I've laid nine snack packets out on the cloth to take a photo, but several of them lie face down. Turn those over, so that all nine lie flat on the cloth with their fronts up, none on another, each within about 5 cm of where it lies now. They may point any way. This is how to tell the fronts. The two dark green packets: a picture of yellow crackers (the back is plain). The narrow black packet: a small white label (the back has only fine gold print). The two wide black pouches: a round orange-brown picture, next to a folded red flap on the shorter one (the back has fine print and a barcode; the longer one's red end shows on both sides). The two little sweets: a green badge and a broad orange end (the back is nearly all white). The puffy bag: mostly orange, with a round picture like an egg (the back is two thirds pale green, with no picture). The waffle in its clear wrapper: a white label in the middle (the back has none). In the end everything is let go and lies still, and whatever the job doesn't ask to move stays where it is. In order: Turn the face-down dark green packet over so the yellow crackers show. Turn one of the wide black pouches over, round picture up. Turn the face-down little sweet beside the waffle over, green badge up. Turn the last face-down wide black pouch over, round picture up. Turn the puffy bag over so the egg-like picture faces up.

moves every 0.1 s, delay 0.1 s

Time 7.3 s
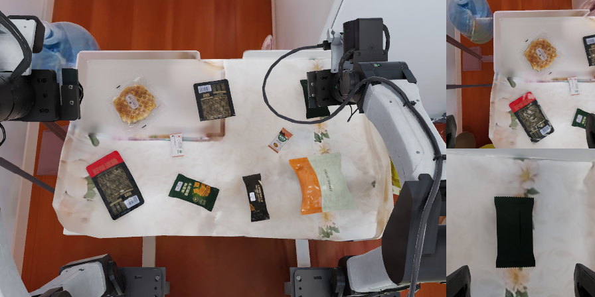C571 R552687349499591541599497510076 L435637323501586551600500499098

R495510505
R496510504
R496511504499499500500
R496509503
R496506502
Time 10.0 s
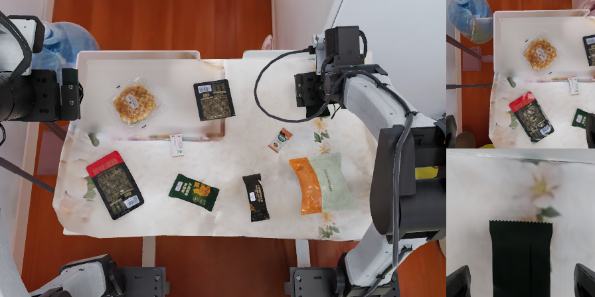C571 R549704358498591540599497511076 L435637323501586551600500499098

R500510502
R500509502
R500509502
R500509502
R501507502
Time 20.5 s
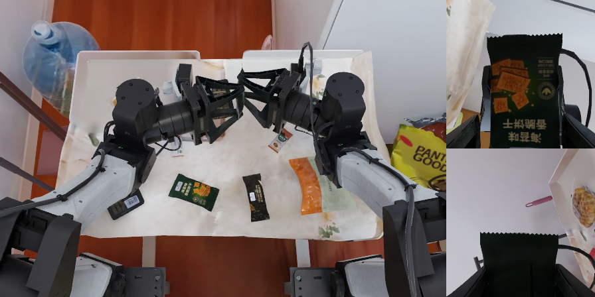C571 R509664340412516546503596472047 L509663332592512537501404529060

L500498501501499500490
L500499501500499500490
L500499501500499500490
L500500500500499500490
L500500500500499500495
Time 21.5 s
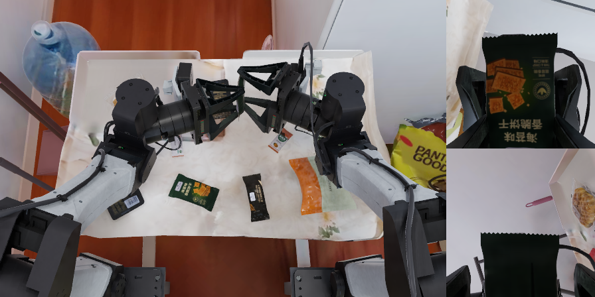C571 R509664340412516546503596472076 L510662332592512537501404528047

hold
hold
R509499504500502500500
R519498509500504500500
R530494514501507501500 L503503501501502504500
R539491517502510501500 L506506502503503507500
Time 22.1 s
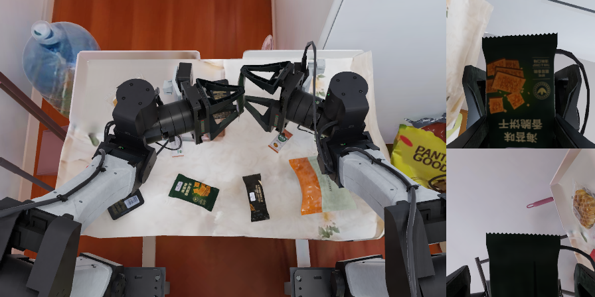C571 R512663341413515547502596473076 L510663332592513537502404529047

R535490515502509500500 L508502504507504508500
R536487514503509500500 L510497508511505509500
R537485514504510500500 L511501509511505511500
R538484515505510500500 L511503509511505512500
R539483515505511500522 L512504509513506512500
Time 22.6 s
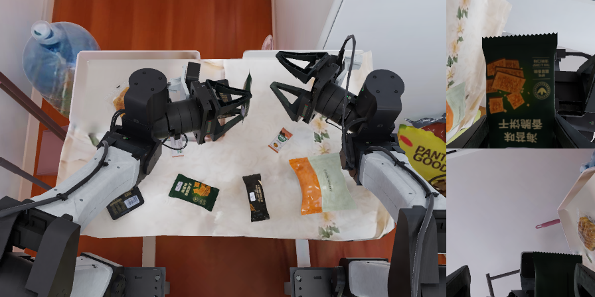C571 R527660346421513560498597476076 L513667332591524533515405527047

R541482515505511500522 L513505511513506513500
R539480514505511500510 L512505511513506513500
R541481513505512500500 L512506511513507514500
R543483512504513500500 L513506512514507514500
R543486512503513500500 L513506512514507513500
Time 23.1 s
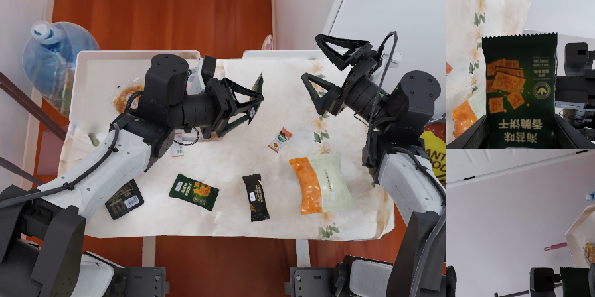C571 R543656350431510572495598481097 L517672333588538527534408518047

R544490511501513500500 L513506513514507514500
R546494510500514501500 L513507513513507515500
R545497509499514501500 L513506513513506514500
R544505507497515502500 L514507514513506514500
R545511506495516503500 L514509515513507515500
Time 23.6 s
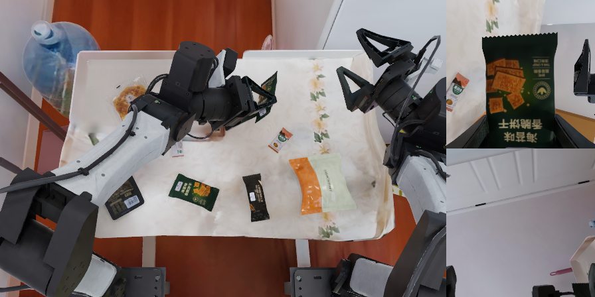C571 R559655351444510582492598483097 L522676335582552524552415504047

R541514505495514504500 L512509514512506513500
R535521503493513505500 L514509515513507515500
R531527502491512506500 L516511516513507518500
R522525501492509505500 L519511518514508519500
R515520501493507504500 L519512519515508519500
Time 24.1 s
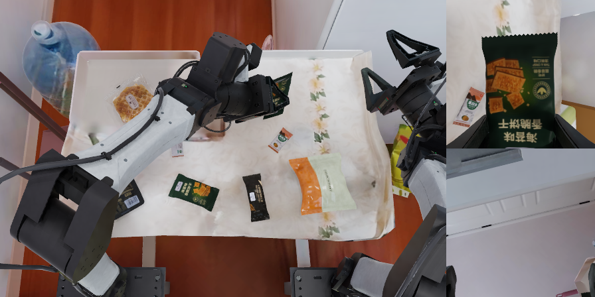C571 R571657351455511589487598482097 L528680337572565523568428489047

R510516501495505503500 L518512520515508519500
R509515501495504503500 L518512521515508519500
R509515501495504503500 L518511521515507519500
R509514501495504503500 L518511521515507518500
R509514501495504503500 L518511520514506518500
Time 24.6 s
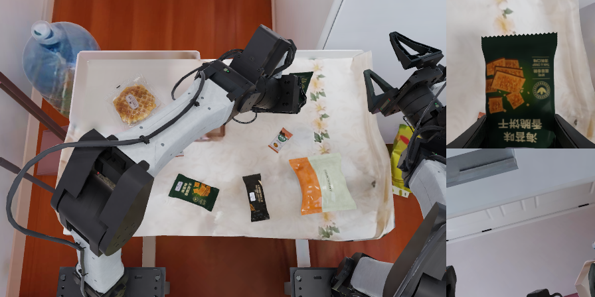C571 R572658351457511589487597481097 L537685341558577526581449471047

R509514501495504503500 L517512520514506517500
R509514501495504503500 L517513520513505517500
R509514501495504503500 L516514520513505517500
R507513501496503503500 L516517519512505517500
R504510500497502502500 L516520518512505517500
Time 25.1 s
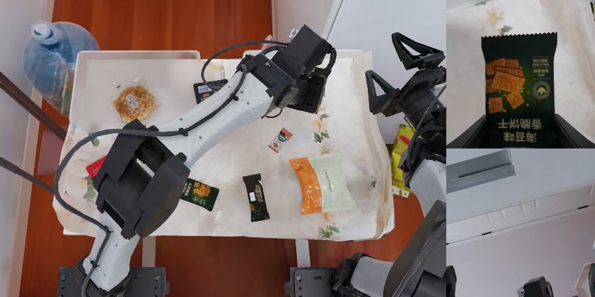C571 R574659352458512590485597480097 L545690346544583534586472458047

R501506500 L511530515509504517500
R501502500 L506536511507504516500
L502537509504503515500
L498532506502502512500
L496524504501501508500
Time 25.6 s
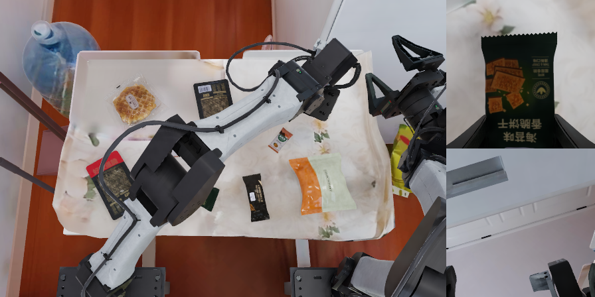C571 R574661352459514590484596478097 L549702349530588538587492451047

L495519502501500506500
L495518501500500505500
L495520500499500505500
L495523498498500505500
L495525498498500505500
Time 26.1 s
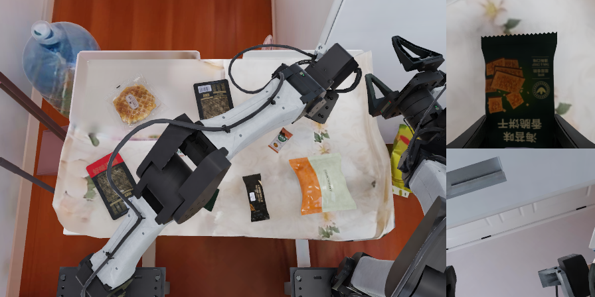C571 R574662351459514590484596478097 L548705349526588539587497450047

L494525497498501505500
L494525496497501506500
L494523497497501505500
L495521497498500505500
L495517498498500504500
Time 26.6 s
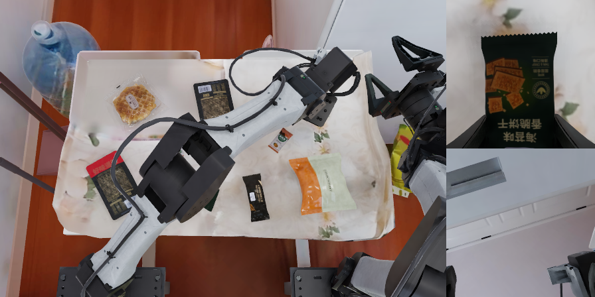C571 R574662351459514590484596478097 L547708349524589538587498450047

L495516498498500504500
L495516498498500504500
L495516498498500504500
L495516498498500503500
L495516498498500503500
L495516498498500504500
L495516498498500504500
L495516498498500503500
L495516498498500503500
L495516498498500504500
L495516498498500504500
L495516498498500503500
L495516498498500503500
L495516498498500504500
L495516498498500504500
L495516498498500503500
L495516498498500503500
L495516498498500504500
L495516498498500504500
L495516498498500503500
L495516498498500503500
L495516498498500504500
L495516498498500503500
L495516498498500503500
L495516498498500504500
L495516498498500503500
L495515498498500503500
L495516498498500503500
L495516498498500503500
L495516498498500504500
L495515498498500503500
L495518498498500504500
L494521498498500504500
L494522498498500504500
L494522497497500504500
L495520498498500504500
L495519498498500504500
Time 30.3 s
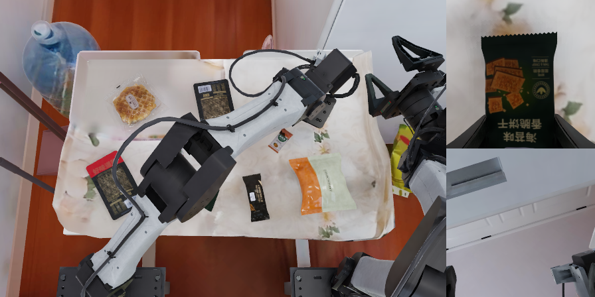C571 R574662351459514590484596478097 L547709348523590538587498450047

L495518498498500504500
L495518498498500504500
L495517498498500504500
L495517498498500504500
L496516498498500504500
L495516499498500504500
L496516499498500503500
L496515499499500503500
L496514499499500503500
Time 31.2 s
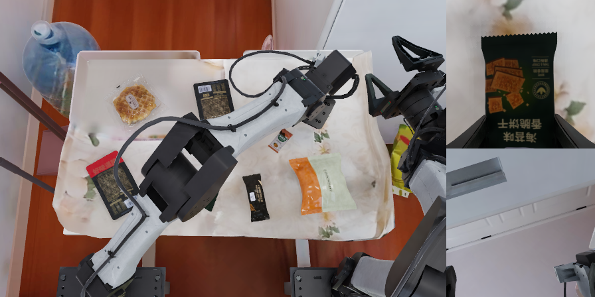C571 R574662351459514590484596478097 L547710348523590537587499450047

L496514499498500503500
L496514499498500503500
L496514499499500503500
L496514499499500503500
L496514499499500503500
L496514499498500503500
L496514499498500503500
L496514499499500503500
L496514499499500503528
L496514499498500503528
L496514499498500503515
L496514499499500503500
L496514499499500503500
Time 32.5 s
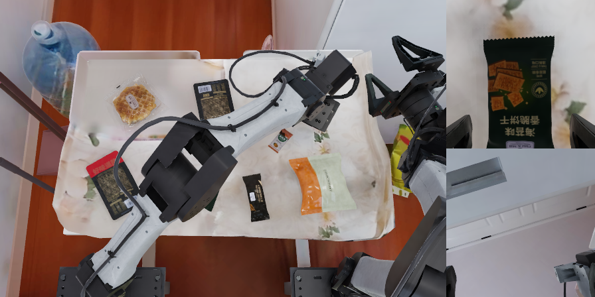C571 R574662351459514590484596478097 L547710348523590537587499450074

L496514499498500503500
L498494500501500500500
L500474502503500497500
L488460501503495497500
L475446501504489497500
L465446502504484496500
L459457504503481496500
L455474505501481498500
L449486506500480500500
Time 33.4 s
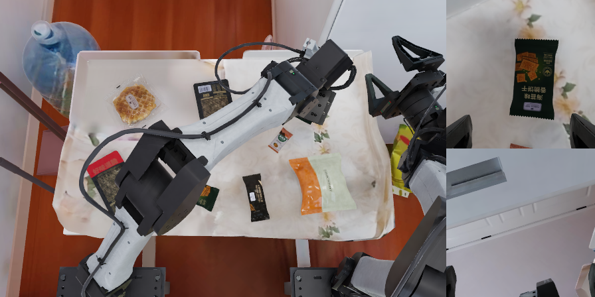C571 R574662351459514590484596478097 L539694347521588542591497459074

L448488505500480500500
L448484505500480500500
L448482506501479499523
L447484506502478499523
L448487505501479499511
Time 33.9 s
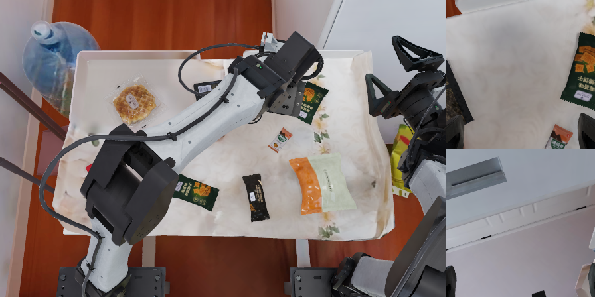C571 R574662351459514590484596478097 L521691348511589545598498481092

L448493505500479500500
L451497505500480500500
L455499504500481500500
L464499503500484500500
L472502503500487501500
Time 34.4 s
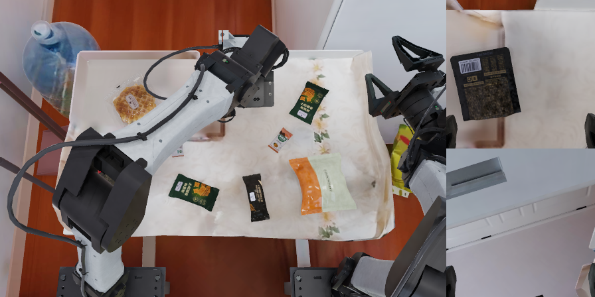C571 R574662351459514590484596478097 L505690349501589545600498503097

L478505503500490501500
L480507503499491502500
L481508503499492502500
L483508503499492502500
L483511502498493502500
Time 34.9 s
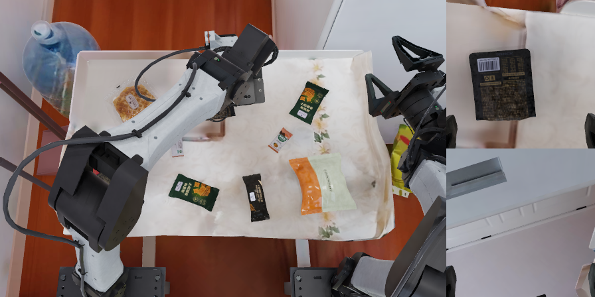C571 R574662351459514590484596478097 L501692350497590544599498511097

L484513502498493502500
L483515502497493503500
L485514502498494503500
L486514502498495503500
L487514501498495503500
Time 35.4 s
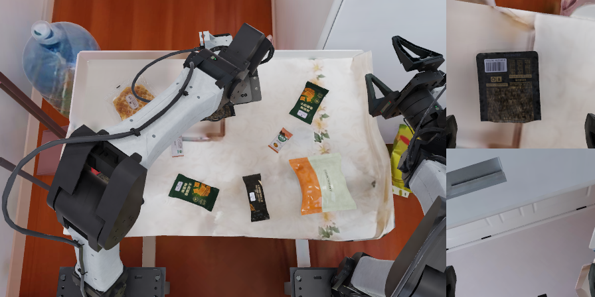C571 R574662351459514590484596478097 L499692351495590544599498515097

L488513502498496503500
L489512502498496502500
L489512502498496502500
L489512502498496502500
L489512502498496502500
L490512502498496502500
L491511501498497502500
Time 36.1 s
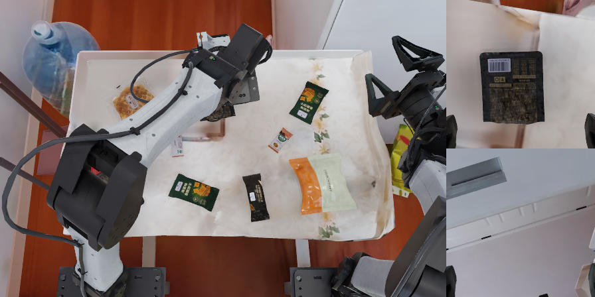C571 R574662351459514590484596478097 L497694351494590543599499517097

L495507500
L497504500
L497504501
L497504501
L497504500
L497504500
L497504501
L497504501
L497503501
L497503501
L497504501
L497512505
L496520509
L494529510
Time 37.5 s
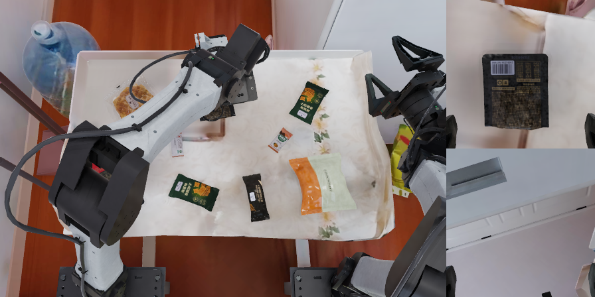C571 R574662351459514590484596478097 L497696352493590544598499518097

L493532509498499502500
L494524506498500502500
L495520505498501502500
L496518506
L496519506
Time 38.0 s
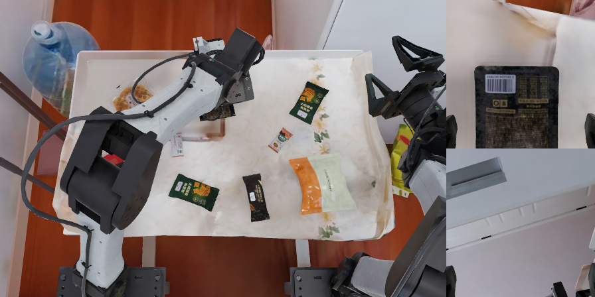C571 R574662351459514590484596478097 L495705356492590543598499521097

L496518503498502502500
L496516502498502502500
L497514502
L497513502
L497514502
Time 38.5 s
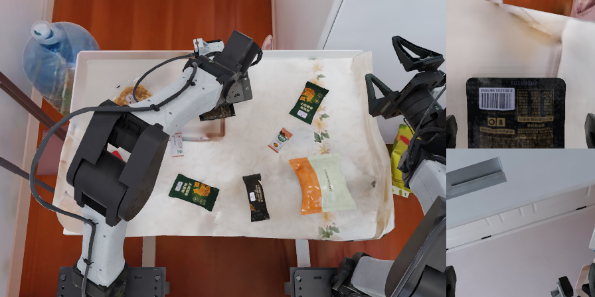C571 R574662351459514590484596478097 L495710358491590544598499520097

L497514502
L497511501
L497508500
L498506499
L498506499
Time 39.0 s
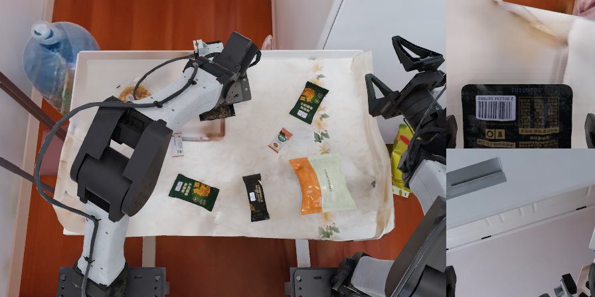C571 R574662351459514590484596478097 L494712359491590543598500520097

L498506499
L498506499
L498506499
L498506499
L498506499
L498506498
L499505498
L500503498
L500503498
L500503498
L500503498
L500503498
L500503498
L500503498
L500503498
L500503499
L500503498
L500501498
L500499498
L500499499499500500495
L500500499499500500495
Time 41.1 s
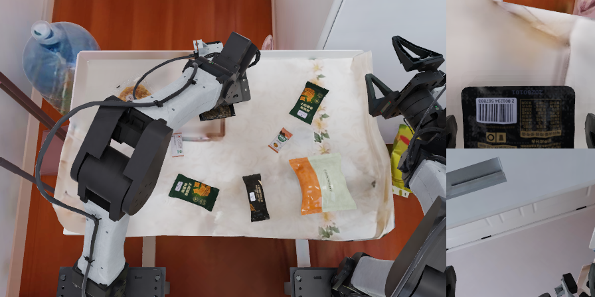C571 R574662351459514590484596478097 L494713359491590543598500520096

L500499499499500500490
L499499499499500500490
L499499499499500501490
L498499499499500501490
L498499500500499501490
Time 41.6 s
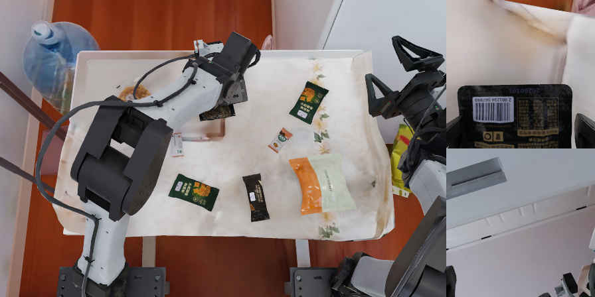C571 R574662351459514590484596478097 L495713359492590543598500519079

L498499500500499501490
L497499500499499501490
L497499499499499501490
L498499500500499501490
L498498501500499501495
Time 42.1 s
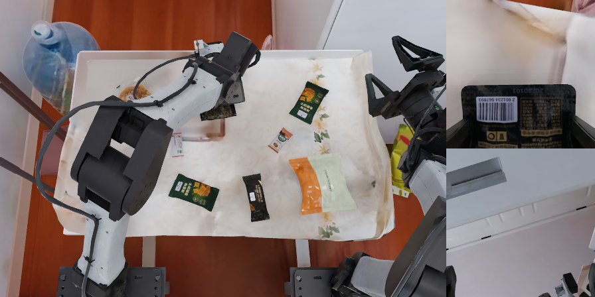C571 R574662351459514590484596478097 L495713359492590543598500519069

L497499500500499501495
L498484501502499499495
L499469502505499497505
L499458503507499495500
L498448500507499487500
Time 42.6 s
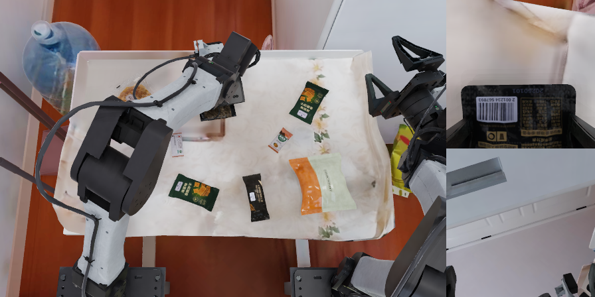C571 R574662351459514590484596478097 L494712359492590542598500519069

L498441498507498478500
L498442495506498473500
L501447493505498470500
L504453489503498469500
L505455487503499468500
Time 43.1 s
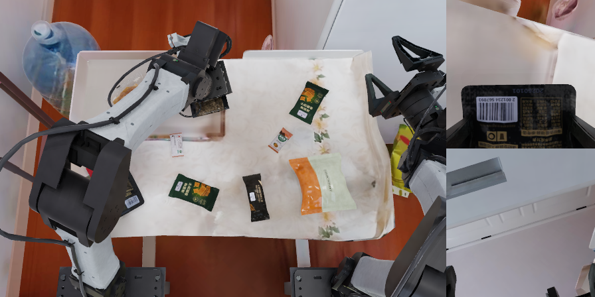C571 R574662351459514590484596478097 L490699356511589544595477522069

L506455487503499467500
L506455487503499467500
L508455486503499467500
L508456486502499467500
R485500499500495500500 L509457485502499467500
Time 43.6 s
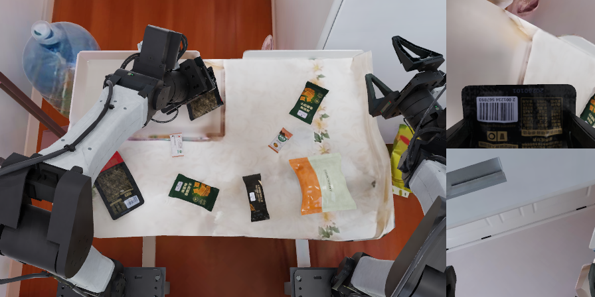C571 R574662351459514590484596478097 L488690352540579546580445525069

R469500497500491500500 L509457485502499467500
R457500495500487500500 L510459484501500470500
R450499493500485500500 L510461485501500472500
R452496491501485500500 L510463487501500475500
R452494490501485500500 L509465487501500476500
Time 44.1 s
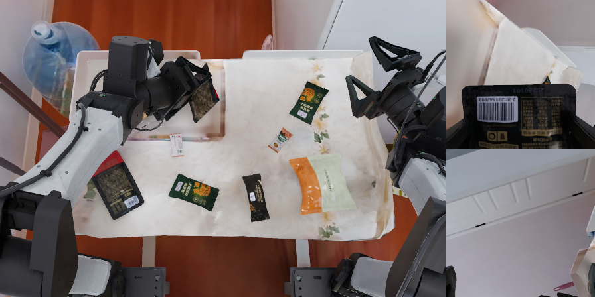C571 R563662352450514585486596475097 L489681349562561549556422527069

R451495489501484500500 L509465488501500476500
R453495488501485500500 L508466487500501477500
R453495487502485500500 L508468487500501477500
R452493486502485499500 L509468487500501478500
R456493487502486500500 L509470487499501480500
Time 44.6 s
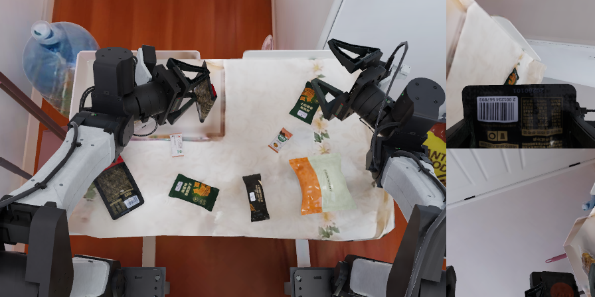C571 R545662350435514575490596474097 L491675346574543552534410526069

R456490486503486500500 L510471487498502481500
R455490486503486500500 L509472488499502481500
R458489486504487500500 L509474488499502483500
R460487486504487500500 L510477487498502485500
R463487488504488500500 L511478488498503486500
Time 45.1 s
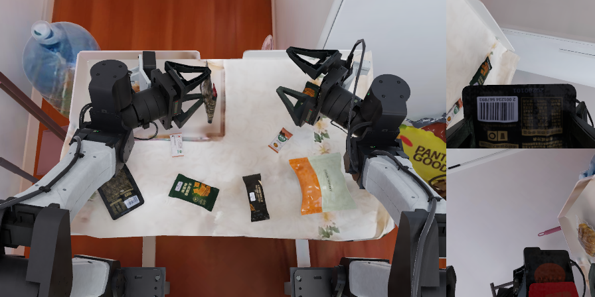C571 R528662346423514562495596473097 L493671344581527552515405526069

R465487489504489500500 L512479489499503487500
R473486492504492500500 L511482490498504489500
R478489495503494500500 L511487490497504492500
R482491497502495500500 L512489491498504494500
R483493498502495500500 L512490492499504495500
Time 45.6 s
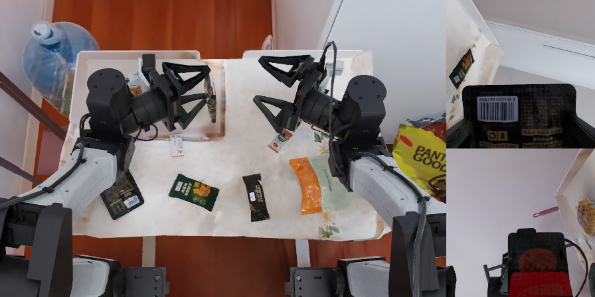C571 R517661341416514552499596472097 L494667343583518552504404527069

R486494499501496500500 L511490493499504495500
R487495500501497500500 L510492493499504496500
R487495500501497500500 L509492493500504496500
R487496501 L509491493500504496500
R488496501501497500500 L510491493500504496500
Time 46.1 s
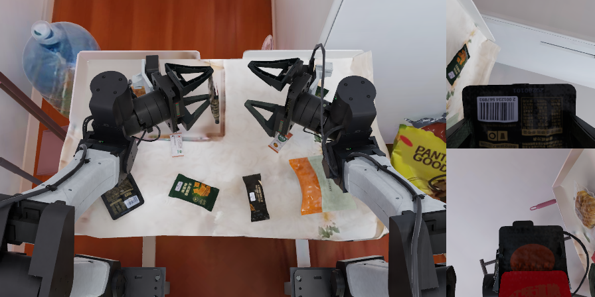C571 R513663340414515549500596471097 L496667342584516552501404528069

R490495501 L510491493500504497500
R492493502 L509492493500504497500
R493492502 L507492494500503497500
R495492503 L507492494500503498500
R495491503 L507492494500503498500
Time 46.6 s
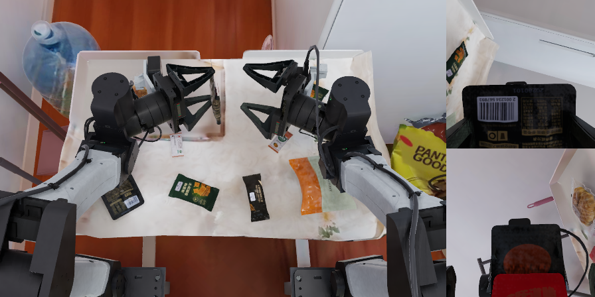C571 R511664339413515547501595470097 L496667342585515551500404528069

R495491503 L507491494501503498500
R495491503 L507491494501503498500
R495491503 L507491494501503498500
R495491503 L507490495501503498500
R496492503 L507490495501503498500
R497495502 L507490495501503498500
R498497501 L507490495501503498500
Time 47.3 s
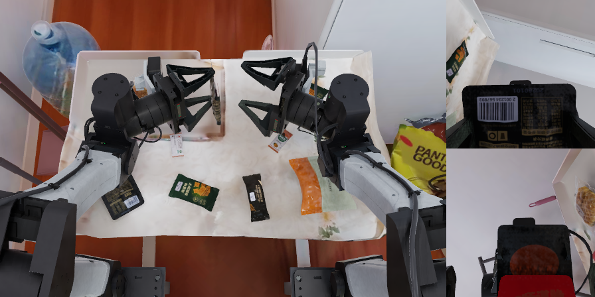C571 R510662340413514547501596472097 L497667342585515551500404528069

R499499500 L507490495501503498500
L505491496501503498500
L503491497
L502491498
L501491499
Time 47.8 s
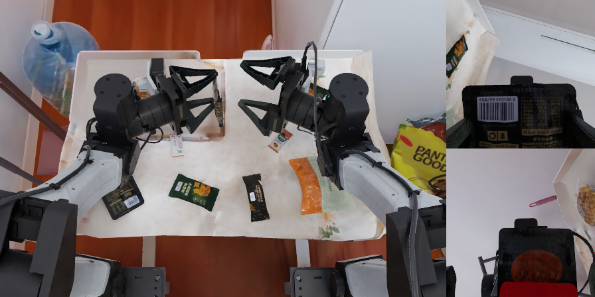C571 R510662340413514547501596472097 L498667341586515549500405530069

L501491500
L501491500
L501491500
L501491500
L501491500
L501491500
L501492500
L500493500
L500494501
L500495501
L500495501
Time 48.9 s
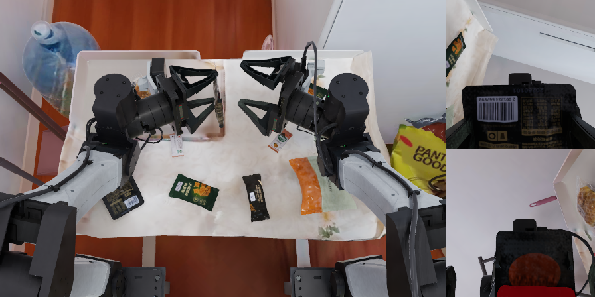C571 R510662340413514547501596472097 L498666340586514548499404529070

L500496501
L500496502
L500496502
L500496502
L500496502
L500496502
L500497502
L500496502
L500497501
L500497501
L500497501
L500497501
R491500494500497500500 L500497501
R483500489500494500500 L500497501
R484500489500494500500 L500498501
R486500490500495500500
R488500491500496500500
R488500491500496500500
